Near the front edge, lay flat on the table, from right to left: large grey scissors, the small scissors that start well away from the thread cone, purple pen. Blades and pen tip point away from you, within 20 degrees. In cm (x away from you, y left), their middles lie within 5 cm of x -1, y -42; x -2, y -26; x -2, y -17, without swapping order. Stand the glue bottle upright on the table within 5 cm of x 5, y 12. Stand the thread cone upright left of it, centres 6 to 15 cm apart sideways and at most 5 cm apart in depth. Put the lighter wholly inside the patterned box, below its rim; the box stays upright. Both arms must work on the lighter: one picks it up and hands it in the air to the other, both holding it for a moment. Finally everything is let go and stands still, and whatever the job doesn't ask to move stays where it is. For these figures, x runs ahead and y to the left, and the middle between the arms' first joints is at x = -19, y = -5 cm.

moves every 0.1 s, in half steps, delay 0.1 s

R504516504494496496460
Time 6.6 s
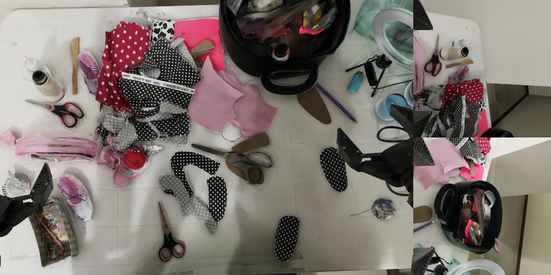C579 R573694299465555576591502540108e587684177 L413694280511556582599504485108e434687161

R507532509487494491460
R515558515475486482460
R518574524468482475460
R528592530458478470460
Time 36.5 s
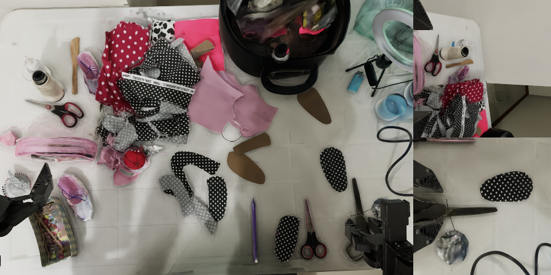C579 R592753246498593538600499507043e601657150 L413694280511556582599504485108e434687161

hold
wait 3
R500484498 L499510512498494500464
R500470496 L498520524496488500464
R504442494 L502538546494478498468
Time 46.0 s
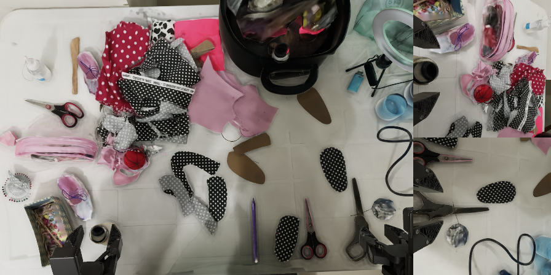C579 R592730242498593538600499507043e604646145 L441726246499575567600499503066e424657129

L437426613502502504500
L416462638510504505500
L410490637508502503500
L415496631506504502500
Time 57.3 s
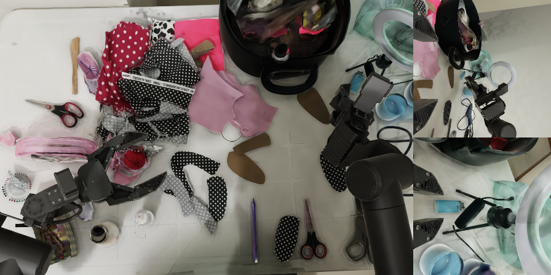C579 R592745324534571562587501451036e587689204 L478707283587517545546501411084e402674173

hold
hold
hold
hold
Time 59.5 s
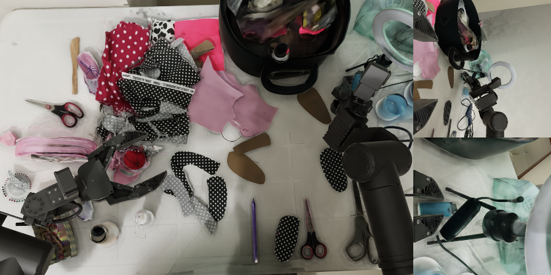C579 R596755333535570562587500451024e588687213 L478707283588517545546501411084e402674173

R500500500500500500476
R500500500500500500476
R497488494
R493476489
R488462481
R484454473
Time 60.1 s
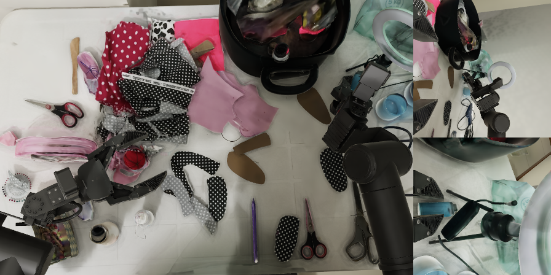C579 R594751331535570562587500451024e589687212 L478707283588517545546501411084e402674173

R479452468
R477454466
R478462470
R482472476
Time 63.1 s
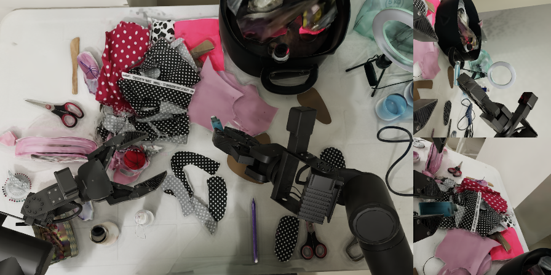C579 R504713292435558550574563523024e591687195 L478707283588517545546501411084e402674173

R421484479501480516500
R451490488501488510500
R470494494500494504500
R488498499e507498511
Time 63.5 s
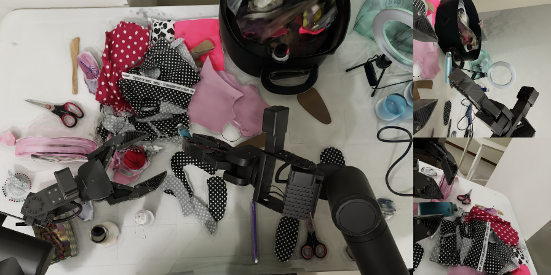C579 R491710288424551541564570531024e588688199 L478707283588517545546501411084e402674173

R492498499e511496509
hold
hold
hold
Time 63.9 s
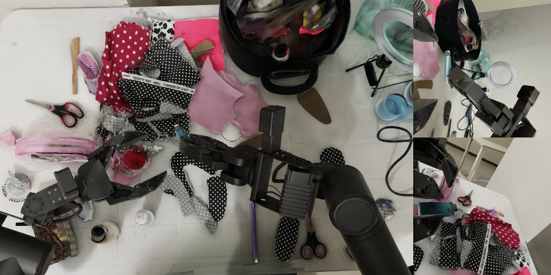C579 R490709288424551541564570532024e588688200 L478707283588517545546501411084e403674173

hold
L513504509
L527508518
L540512527
L544512532
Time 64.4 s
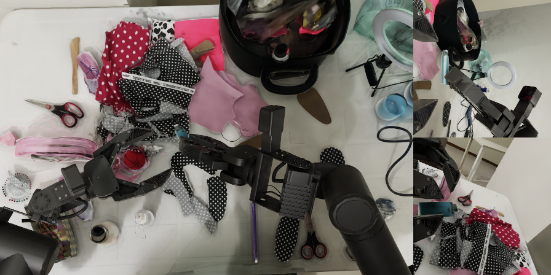C579 R490709288424551541564570532024e588688200 L481709285588518545546501411084e404676175

L542510528
L536508521
L529506516
L523504512
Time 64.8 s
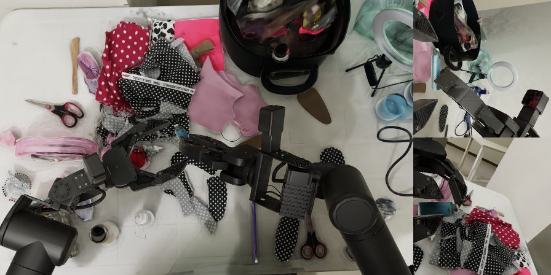C579 R490709288424551541564570532024e588688200 L490711290588517545546501411084e409680180

L511502507500500500460
L504502502498500500460
L498502502498500500467
L500500500500500500486
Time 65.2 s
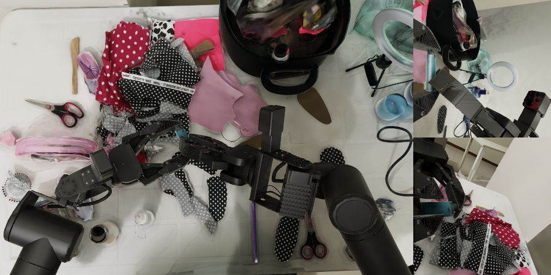C579 R490709288424551541564570532024e588688200 L491711291588517545546501411059e410681182

L500500500500500500486
L500500500500500500486
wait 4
R500500500500500500516
R500500500500500500516
R500500500500500500513
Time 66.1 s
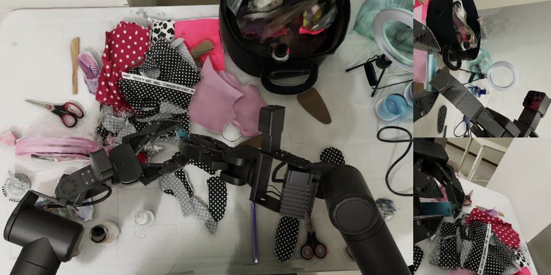C579 R490709288424551541564570532035e588688200 L491711291588518545545501411059e410681182

R500500500500500500505
hold
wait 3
R517490491
R534478483
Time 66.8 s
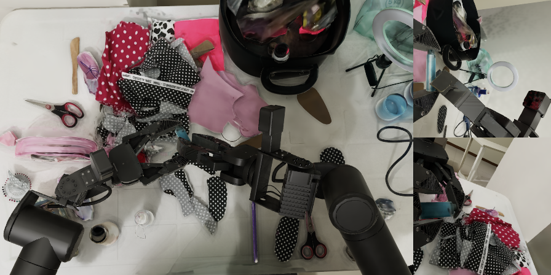C579 R490708287424550540563571532039e590687199 L491711291588518545545501411059e410681181

R566466475502502498500 L483498491
R587458469504502494500 L465494483
R618472484514504481500 L436492469498500504490
R636484503521508470500 L419490457497500508490
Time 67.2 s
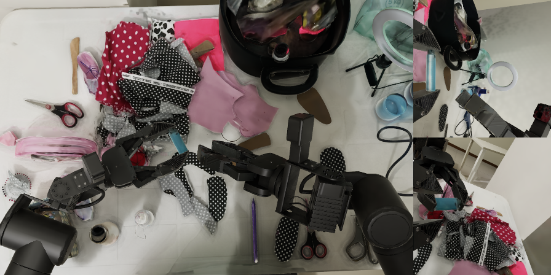C579 R503701283425551542565568533039e599683194 L486710288588518545545500411059e407678179

R645494516525510462500 L400494444490500523490
R643496520527510460500 L393500433485502537490
R643498522527510460500 L393502431480504547490e415380461
R643498520527510460500 L401508430476506552490e428374472
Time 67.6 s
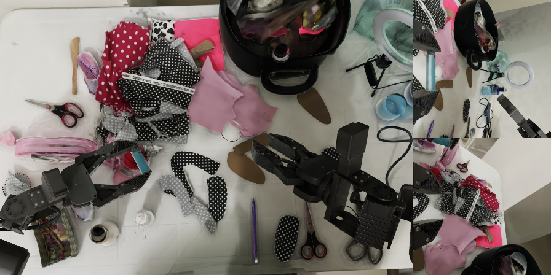C579 R534699287444559559583539540039e612670183 L464709276581542541544502410059e391659170

R641498518527510460500 L405506432475506554490
R637498517525510462500 L407506434477506556490
R611500511519508469500 L407508432477504556490
R590502507514506475500 L405506434477504554490
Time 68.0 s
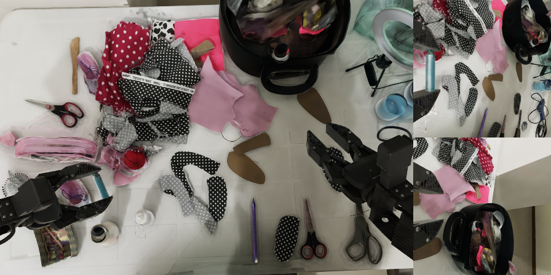C579 R560698291464559572592509539039e616661171 L444711262559576528540503408059e381639167

R558502505509504485500 L407512436478504552490
R536502501505504492500 L409518440477504554490
R518502499 L414540443475504554490
R508502499 L418558445476506552490
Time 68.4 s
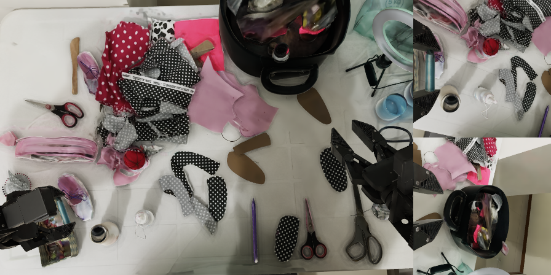C579 R568698292469557576593500537039e617656166 L426715252530594515537503407059e379632169

L436572453478506544490
L451578460481504539490
L464562471486502527490
L471540484490504519490
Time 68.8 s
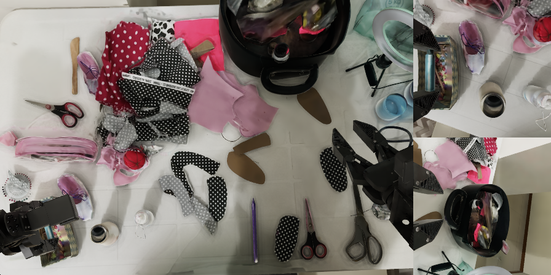C579 R568698292470558576593500537039e617656166 L414728244501600502535502406059e376623187

Re508490501 L487520491493502509490
Re508490503 L494506498
hold
hold
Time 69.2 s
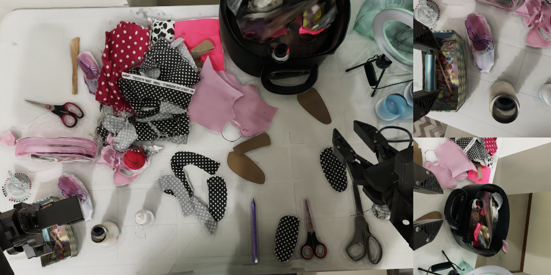C579 R568698292470558576593500537039e617655166 L412732243495600498533500406059e376620196

hold
L496514498500496500490
L492528495
L495542494500496500490
L497550494
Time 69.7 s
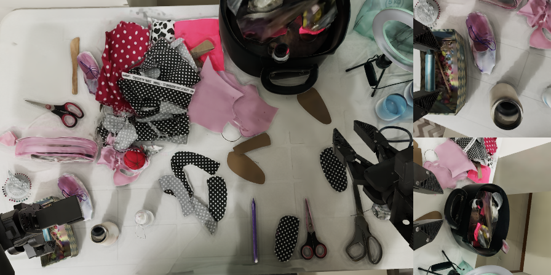C579 R568698292470557576593500537039e617655166 L411736243495600499535501406059e376620198

L498550496
L498546496
L500536496
L500528496
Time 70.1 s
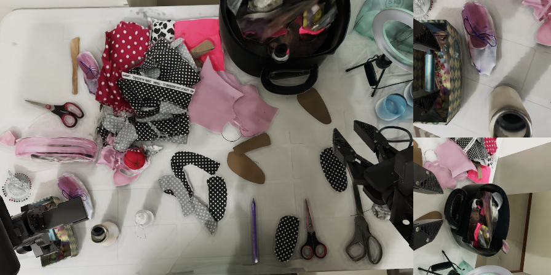C579 R568698292470558576593500537039e617655166 L410745242494600499536501407059e377622203

L502522498
L502518498
L502510498498498500514
L500504498500498500510
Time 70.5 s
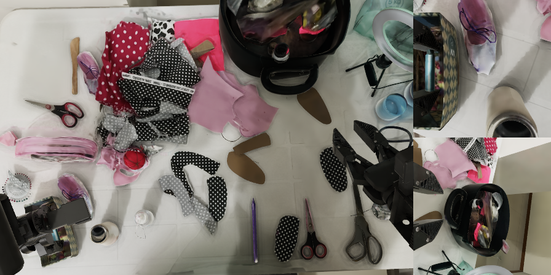C579 R568698292470558576593500537039e618655166 L411749242494600498536500407059e378623206

L500500502500500500508
hold
hold
hold
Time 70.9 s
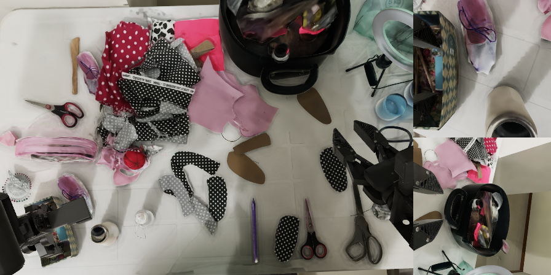C579 R568698292470558576593500537039e618655166 L411749242495600498537500407067e378623206

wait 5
L500486498
L500472496
L500448494
L501430492
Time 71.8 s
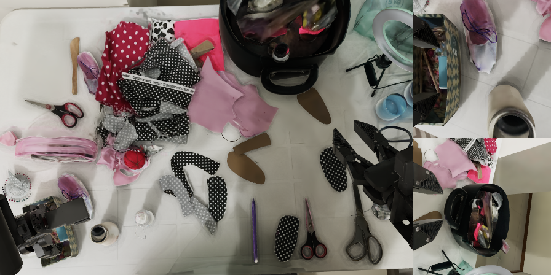C579 R568698292470558576593500537039e618655166 L410745241494600497536500407067e377622203

L504414494
L505404492
L506414495e498532402
L510430495
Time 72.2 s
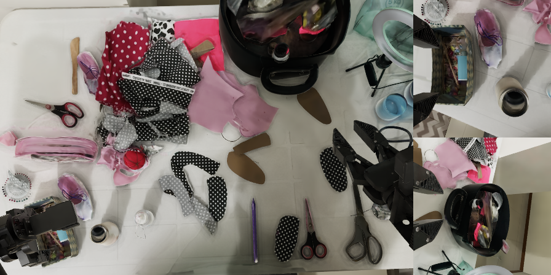C579 R568698292470558576593500537039e618655166 L410728239494600497536499407067e376622189

L506454495
L504470494e505518464
L502486496
L502498496
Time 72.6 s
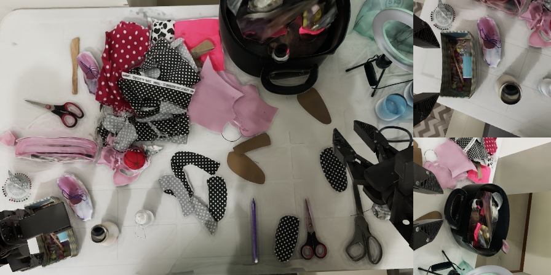C579 R568698292470558576593500537039e618655166 L411719238494600498536500407067e376627180

L502500498
hold
hold
hold
